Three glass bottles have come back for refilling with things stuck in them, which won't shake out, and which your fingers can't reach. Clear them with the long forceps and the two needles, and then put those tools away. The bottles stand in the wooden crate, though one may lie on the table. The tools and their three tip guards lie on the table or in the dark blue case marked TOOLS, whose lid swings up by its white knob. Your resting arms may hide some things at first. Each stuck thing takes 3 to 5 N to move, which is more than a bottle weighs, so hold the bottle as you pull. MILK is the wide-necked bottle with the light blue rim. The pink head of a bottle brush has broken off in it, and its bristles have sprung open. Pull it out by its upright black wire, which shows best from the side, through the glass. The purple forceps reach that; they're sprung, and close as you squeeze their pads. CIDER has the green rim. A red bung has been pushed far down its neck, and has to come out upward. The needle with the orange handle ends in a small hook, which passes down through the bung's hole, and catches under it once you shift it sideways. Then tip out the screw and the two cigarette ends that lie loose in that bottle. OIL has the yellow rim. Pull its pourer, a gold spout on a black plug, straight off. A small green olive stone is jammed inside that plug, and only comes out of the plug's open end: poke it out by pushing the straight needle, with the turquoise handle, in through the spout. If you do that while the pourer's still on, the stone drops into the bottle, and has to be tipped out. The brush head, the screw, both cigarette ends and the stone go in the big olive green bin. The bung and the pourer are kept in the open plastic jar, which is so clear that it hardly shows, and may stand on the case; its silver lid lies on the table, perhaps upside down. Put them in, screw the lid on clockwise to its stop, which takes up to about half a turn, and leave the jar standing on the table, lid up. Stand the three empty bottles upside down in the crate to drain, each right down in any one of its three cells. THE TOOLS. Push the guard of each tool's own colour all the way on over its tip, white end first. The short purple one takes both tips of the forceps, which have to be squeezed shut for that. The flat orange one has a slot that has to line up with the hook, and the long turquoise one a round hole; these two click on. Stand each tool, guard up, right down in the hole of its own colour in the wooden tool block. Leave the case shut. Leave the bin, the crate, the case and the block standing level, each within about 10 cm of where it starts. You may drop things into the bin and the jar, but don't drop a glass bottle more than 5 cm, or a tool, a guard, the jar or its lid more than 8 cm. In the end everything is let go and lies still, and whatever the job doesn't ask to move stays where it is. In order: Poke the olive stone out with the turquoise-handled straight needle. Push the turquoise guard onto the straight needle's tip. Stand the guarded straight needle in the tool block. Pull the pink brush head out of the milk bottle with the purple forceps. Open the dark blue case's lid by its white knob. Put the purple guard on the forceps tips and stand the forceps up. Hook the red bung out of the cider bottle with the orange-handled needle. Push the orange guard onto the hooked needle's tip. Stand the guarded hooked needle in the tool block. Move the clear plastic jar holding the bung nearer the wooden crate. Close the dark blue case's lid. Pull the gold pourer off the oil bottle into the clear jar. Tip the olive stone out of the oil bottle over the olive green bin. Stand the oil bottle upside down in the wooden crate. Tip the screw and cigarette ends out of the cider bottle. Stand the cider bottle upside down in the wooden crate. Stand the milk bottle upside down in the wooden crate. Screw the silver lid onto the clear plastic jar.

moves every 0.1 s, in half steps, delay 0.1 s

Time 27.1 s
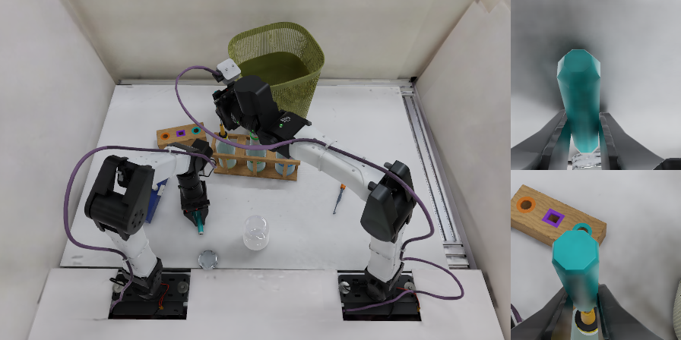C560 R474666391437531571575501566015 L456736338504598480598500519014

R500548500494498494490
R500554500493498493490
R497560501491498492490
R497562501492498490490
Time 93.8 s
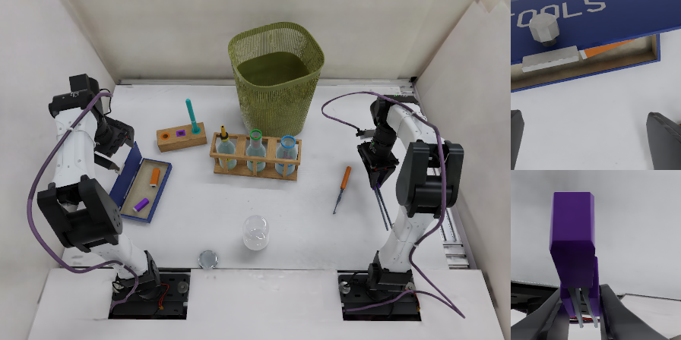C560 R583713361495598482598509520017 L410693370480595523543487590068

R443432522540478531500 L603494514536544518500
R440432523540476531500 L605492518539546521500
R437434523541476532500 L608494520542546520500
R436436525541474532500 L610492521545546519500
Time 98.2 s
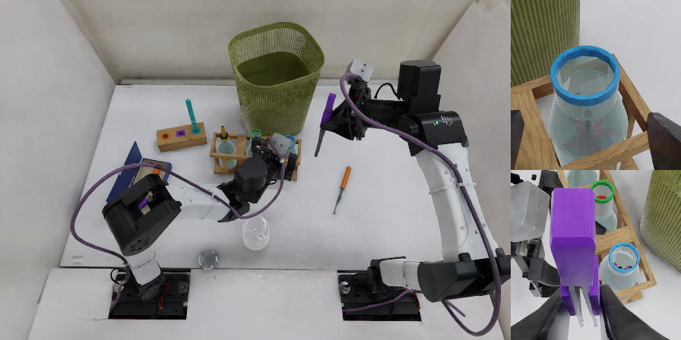C560 R536647365414533539541499591017 L519696380549507587587500451068

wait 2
R501504498
R501502498
R501504498
L503504499
L509508501
L509512508
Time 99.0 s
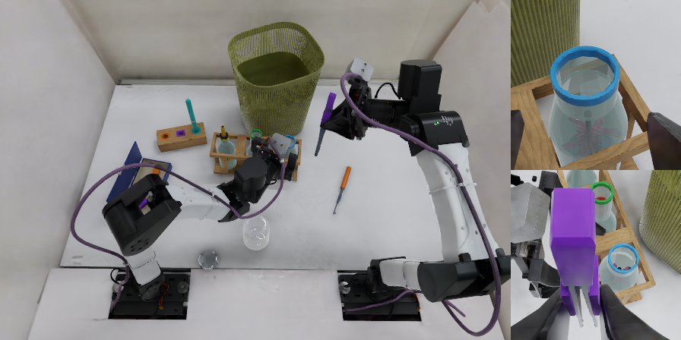C560 R536647365414533539541499591017 L519696380549507587587500451068

L510516514
L510514521
L510508525
L509500520
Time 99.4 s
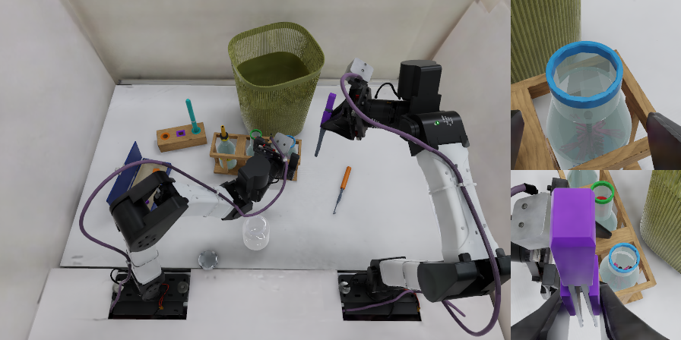C560 R537647365414534539541499591017 L520700383547510587588501452068

L513494516
L516490513503504495500
L517490514503504495500
L516492515502504497500
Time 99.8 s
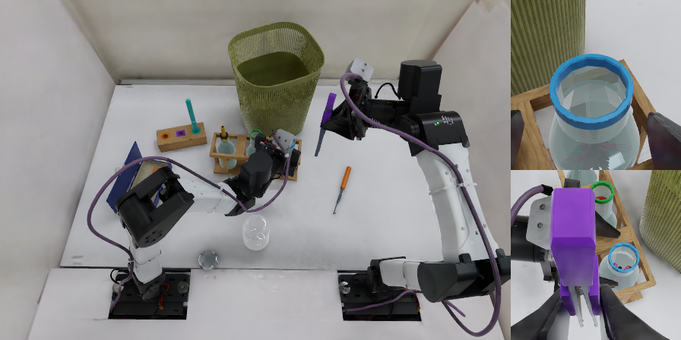C560 R537647365414534539541499591017 L521700386547509588588501452068

L514494511
L514494511
L513496509
L510500507
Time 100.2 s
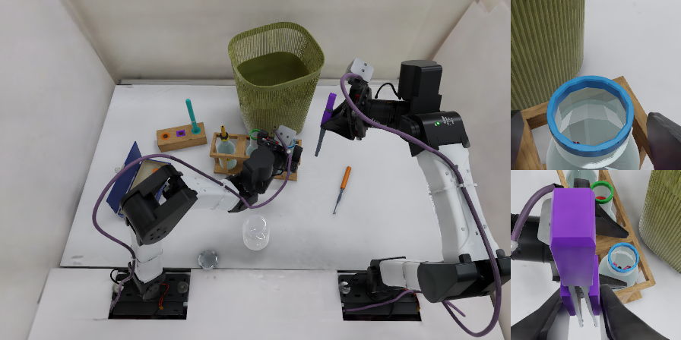C560 R537647365414534539541499591017 L523700388547508588588501452068

L506500502
L504502498
L505502496
L505502496
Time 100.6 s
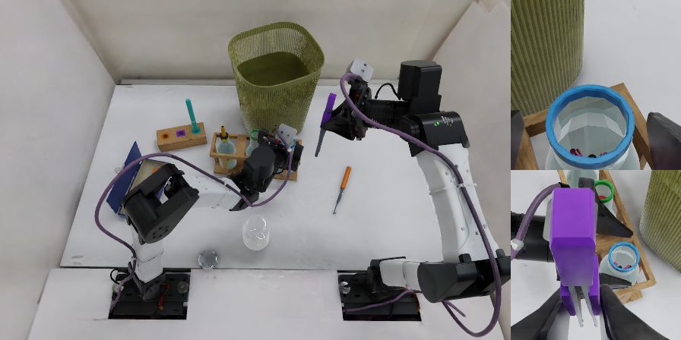C560 R537647365414534539541499591017 L523700389548508587588500452068

L505502496
L504502498
L502502497
hold
hold
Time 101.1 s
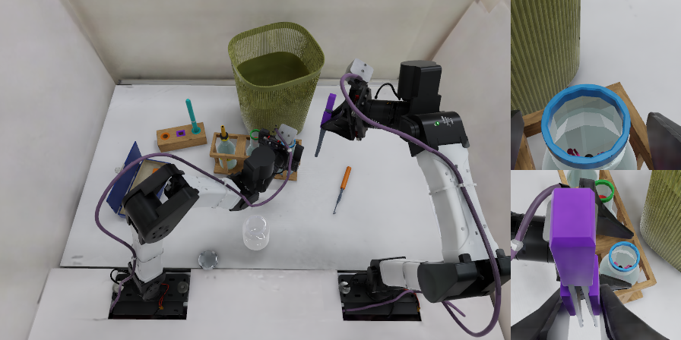C560 R537647365414534539541499591017 L524700389549508587587500451068

hold
L500500500500500500460
L500500500500500500460
L500500500500500500469
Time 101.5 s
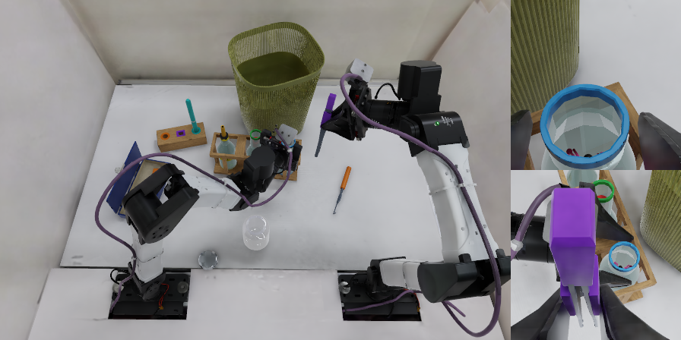C560 R537647365414534539541499591017 L524700389549508587587500451042

L498500499500500500486
L498500499500500500486
L498502499500500500486
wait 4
R493500507
R487498516
R472498536
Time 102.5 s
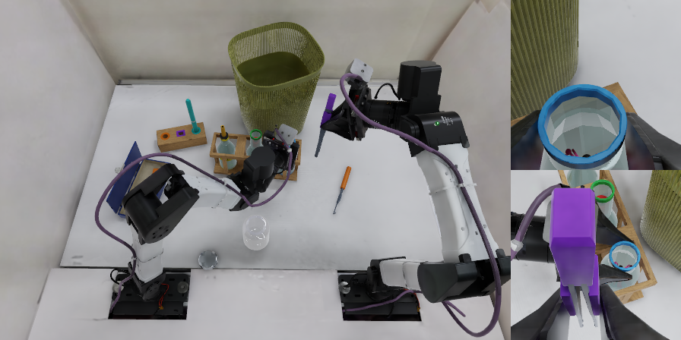C560 R536647364414534538541499591017 L524700389549508587587500451042

R457496558
R447494582
R443488592508504503500
R459480574509506504500
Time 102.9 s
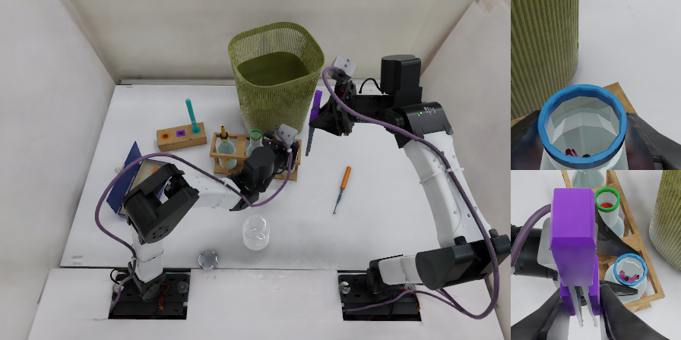C560 R528651372414537535539504592017 L524700389549508587587500451042

R463480569512506503500
R465480565514506504500
R470478557514504504500
R473492552512502503500
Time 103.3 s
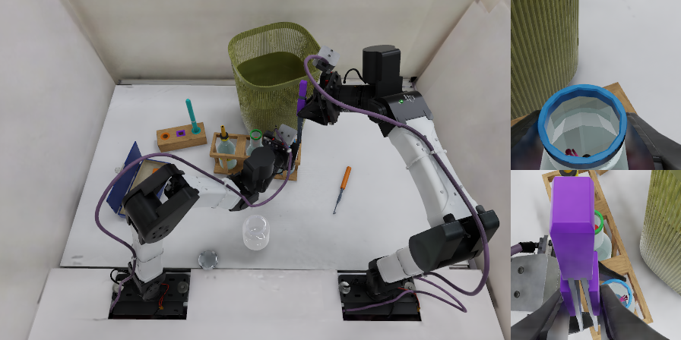C560 R523652379414536536540503592017 L524700389549508587587500451042

R479500546511502502500
R483492537512502503500
R487498532512502503500
R490504527509502504500
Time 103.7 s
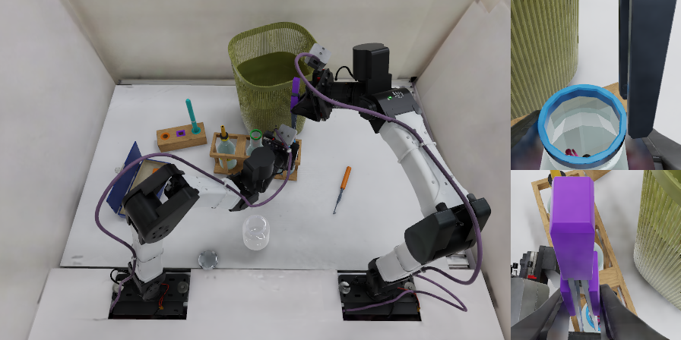C560 R521654382414536537540502591017 L524700389549508587587500451042

R492512523508502503500
R494514520506502502500
R495510518508502503500
R496508517508502503500
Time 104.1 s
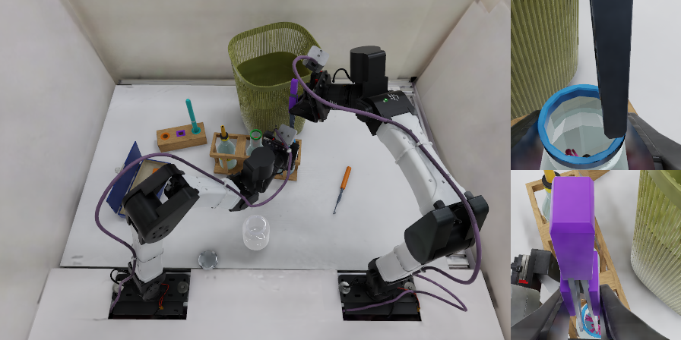C560 R520657383414536537541502591017 L524700389549508587587500451042

R496508514508500503500
R497500512509500501500
R497492512511500502500
R498490511511500502500
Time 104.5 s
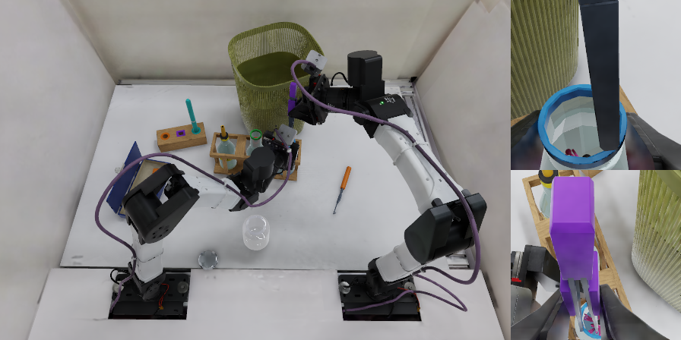C560 R520660384414536537541503591017 L524700389549508587587500451042

R498492511511500502500
R498490511509500501500
R499486509509500501500
R497484508511500502500
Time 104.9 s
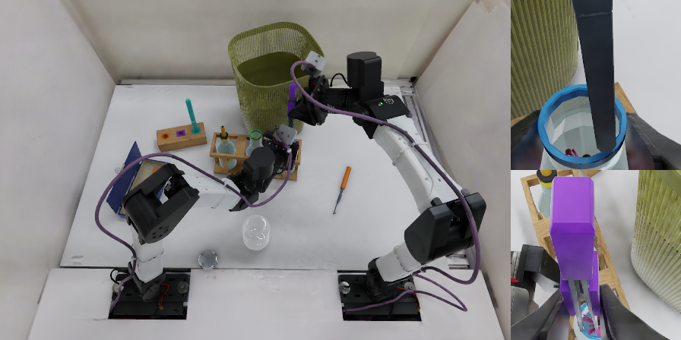C560 R520661384414536537541503591017 L524700389549508587587500451042

R497484508511500502500
R497486508509500501500
R498488506506500502500
R501492503
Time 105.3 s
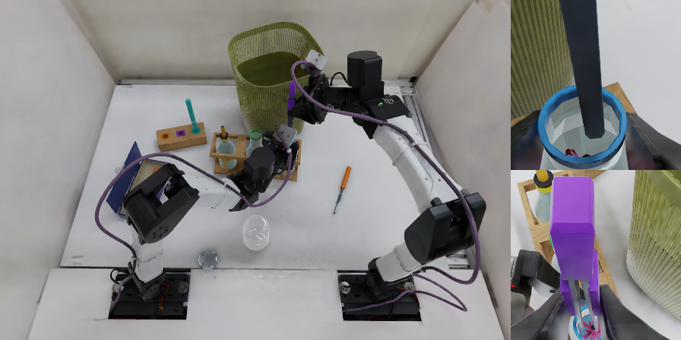C560 R520660385414534538541501591017 L524700389549508587587500451042

R501494503
R502496501
hold
hold
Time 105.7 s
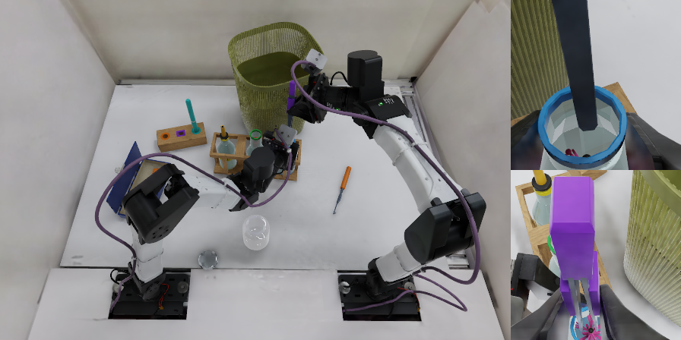C560 R520659385414534539541500591017 L524700389549508587587500451042

hold
R501502498
R501508498
R500516500
R501526498
R501530498
R504526498
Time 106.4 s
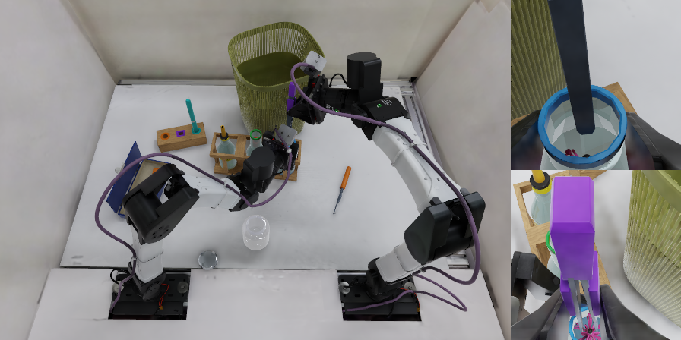C560 R519662386414534538541500591017 L524700389549508587587500451042

R504526501503502502500
R506528499
R507524500
R505518503
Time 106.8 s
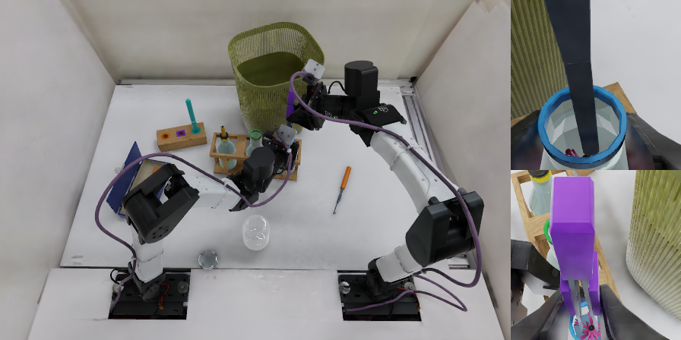C560 R520667385414534539541500591017 L524700389549508587587500451042

R504514505
R503518502502502504500
R504522501
R506514499
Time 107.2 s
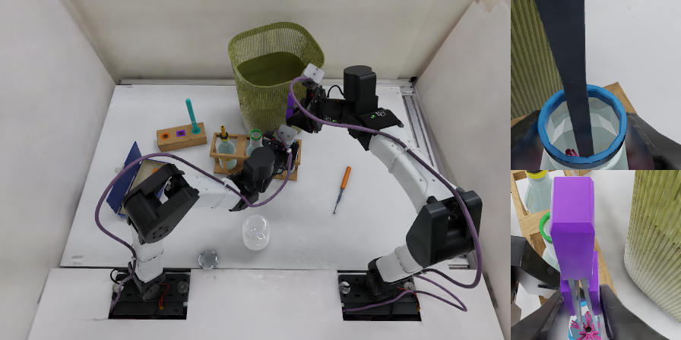C560 R519670385414533539541499591017 L524700389549508587587500451042

R506510499
R506510499
R504510498
R504510498
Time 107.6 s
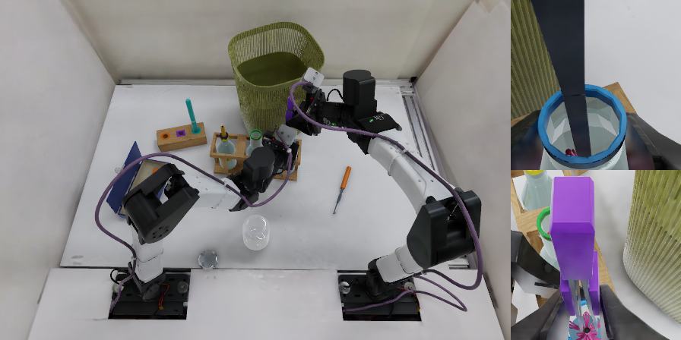C560 R519672385414532540541498591017 L524700389549508587587500451042

R504504498
R504504498
R504506498
R503506495
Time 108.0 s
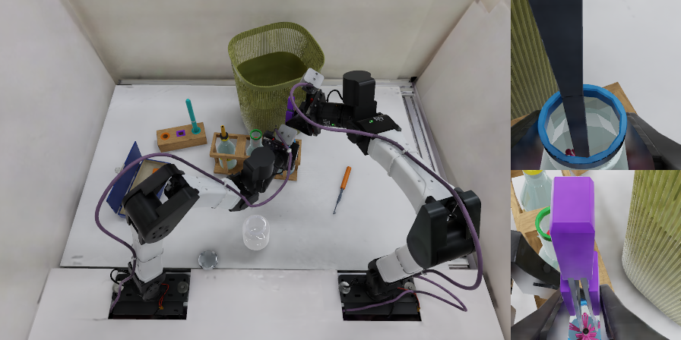C560 R519671386414531540541497591017 L524700389549508587587500451042

R503506495
R502502497
hold
hold
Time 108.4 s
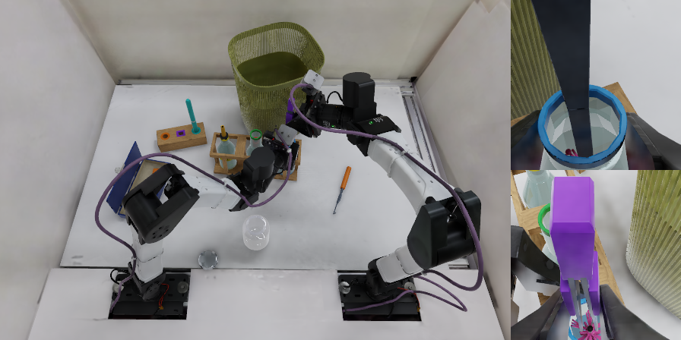C560 R520672385414532540541499591017 L524700389549508587587500451042

hold
R502500501
R503502502
R502508501
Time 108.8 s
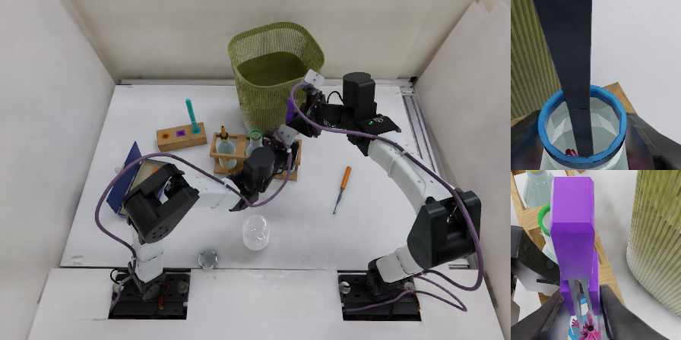C560 R520672385414532540542499591017 L524700389549508587587500451042

R502514501
R500522500
R498524499
R497520501
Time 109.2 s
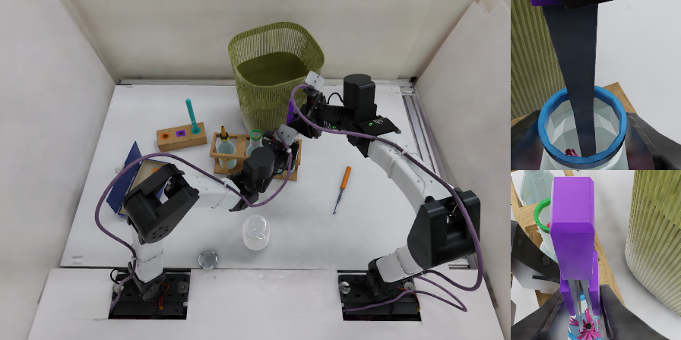C560 R520675385414532540542500591017 L524700389549508587587500451042

R497520501
R497518501
R497520501
R497518501
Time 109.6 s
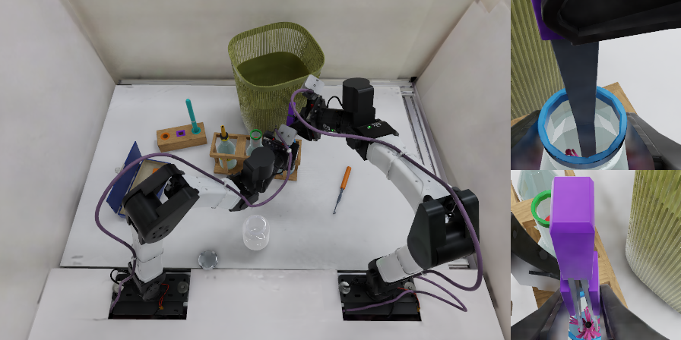C560 R520677385414532540542499591017 L524700389549508587587500451042

R497514501
R497510501
R497510501
R497508501
